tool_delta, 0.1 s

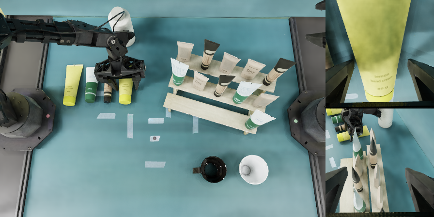R 257 374 258, -79 50 35, 41 0 91, 62. L -142 763 290, 9 95 -31, 100 -9 1, 60. Camera 778, -3 96 27, 100 3 0

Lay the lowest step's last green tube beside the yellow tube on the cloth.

R500500500500500500500 L500501494501500501501
